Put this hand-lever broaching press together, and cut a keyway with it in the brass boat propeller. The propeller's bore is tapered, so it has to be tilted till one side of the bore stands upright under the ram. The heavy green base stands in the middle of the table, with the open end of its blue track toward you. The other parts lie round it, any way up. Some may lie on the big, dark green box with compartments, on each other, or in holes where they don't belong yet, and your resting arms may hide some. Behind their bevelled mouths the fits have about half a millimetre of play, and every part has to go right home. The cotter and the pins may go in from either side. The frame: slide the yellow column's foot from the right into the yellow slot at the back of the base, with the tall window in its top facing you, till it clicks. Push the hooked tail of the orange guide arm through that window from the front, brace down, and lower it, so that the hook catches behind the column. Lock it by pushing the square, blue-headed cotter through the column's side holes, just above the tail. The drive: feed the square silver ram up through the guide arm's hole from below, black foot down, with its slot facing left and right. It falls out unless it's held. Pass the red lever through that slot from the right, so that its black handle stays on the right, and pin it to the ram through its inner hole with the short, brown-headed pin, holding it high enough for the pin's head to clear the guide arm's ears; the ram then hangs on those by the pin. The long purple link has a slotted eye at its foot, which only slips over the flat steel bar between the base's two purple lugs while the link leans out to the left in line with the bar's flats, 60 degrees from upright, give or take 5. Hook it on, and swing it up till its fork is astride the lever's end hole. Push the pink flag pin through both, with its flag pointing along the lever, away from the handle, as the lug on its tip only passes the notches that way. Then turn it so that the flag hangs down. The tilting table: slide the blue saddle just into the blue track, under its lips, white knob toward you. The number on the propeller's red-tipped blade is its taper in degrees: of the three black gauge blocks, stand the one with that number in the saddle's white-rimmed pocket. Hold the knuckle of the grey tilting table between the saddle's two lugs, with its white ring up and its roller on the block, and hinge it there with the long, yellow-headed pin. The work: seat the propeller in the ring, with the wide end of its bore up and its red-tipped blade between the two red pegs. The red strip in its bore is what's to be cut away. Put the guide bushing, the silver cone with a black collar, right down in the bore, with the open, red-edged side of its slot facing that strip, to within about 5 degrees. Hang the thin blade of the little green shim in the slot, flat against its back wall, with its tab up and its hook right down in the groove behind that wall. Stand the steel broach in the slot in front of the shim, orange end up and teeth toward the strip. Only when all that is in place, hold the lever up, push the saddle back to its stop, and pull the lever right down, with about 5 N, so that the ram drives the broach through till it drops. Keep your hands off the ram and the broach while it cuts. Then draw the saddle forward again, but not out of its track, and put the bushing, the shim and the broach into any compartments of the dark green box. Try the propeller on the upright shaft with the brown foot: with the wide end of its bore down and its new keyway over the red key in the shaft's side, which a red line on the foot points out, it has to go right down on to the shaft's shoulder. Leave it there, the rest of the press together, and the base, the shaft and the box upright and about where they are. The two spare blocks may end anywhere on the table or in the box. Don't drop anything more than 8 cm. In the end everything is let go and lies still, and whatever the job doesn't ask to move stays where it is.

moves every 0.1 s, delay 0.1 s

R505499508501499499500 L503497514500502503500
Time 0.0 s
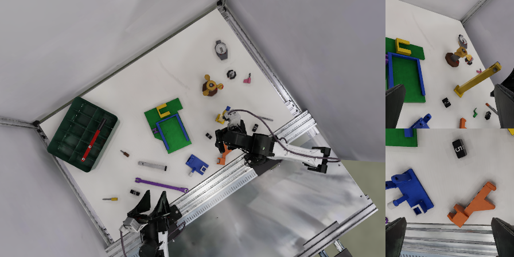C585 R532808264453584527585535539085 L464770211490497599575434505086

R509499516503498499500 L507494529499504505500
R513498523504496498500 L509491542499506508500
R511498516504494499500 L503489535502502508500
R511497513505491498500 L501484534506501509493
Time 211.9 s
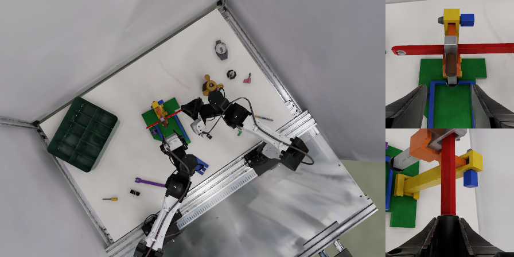C585 R487791290408537485463433565020 L475786269456527586589498546042

hold
R500506500498500500490
R501511499497500499490
R501515498494500504490
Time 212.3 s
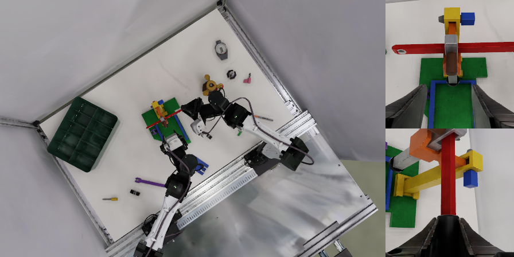C585 R487791290408537485463433564020 L475786269456527586589498546042

R502518497492501508490
R502519497490501512490
R500514496490500515490
R499515496488499515490
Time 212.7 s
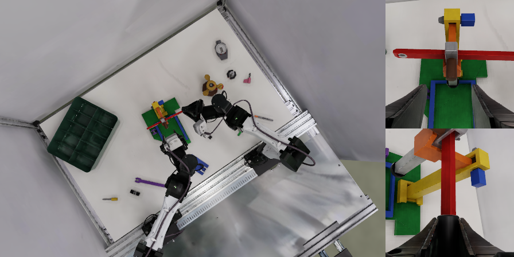C585 R488796289405528485469433568020 L475786269456527586589498546042

R498516496488499516490
R497516496488499516490
R496517494487497516490
R497512495490497511490
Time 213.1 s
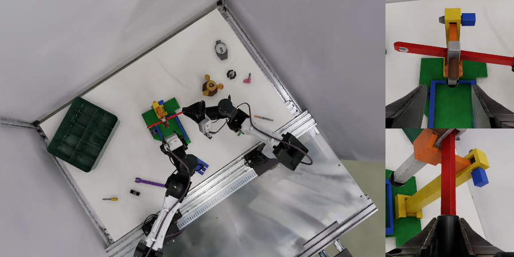C585 R488800289402511486482434573020 L475786269456527586589498546042

R497510495490498509490
R496509494491498508490
R495510493492498508490
R495509492492498508490
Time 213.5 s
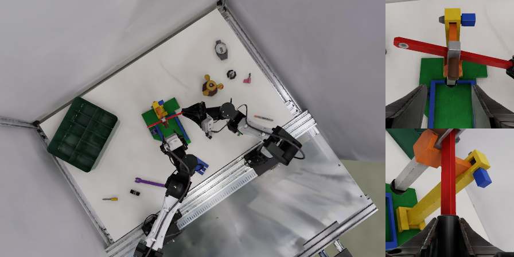C585 R488803289401499485489438577020 L475786269456527586589498546042

R493507495493498509490
R492506497493498511490
R492504498494498511490
R495502498496499508490
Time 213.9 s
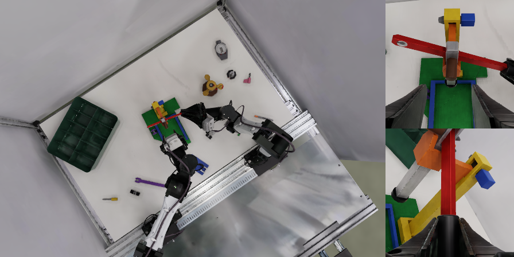C585 R486805288402490484493441580020 L475786269456527586589498546042

R498500498497500505490
R499498499499500503490
R498500499
R498501499
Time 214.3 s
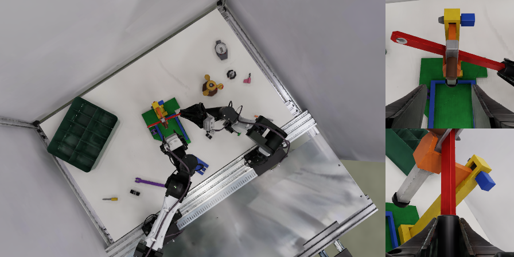C585 R486805288402485484495443582020 L475786269456527586589498546042

R498501499
hold
hold
hold
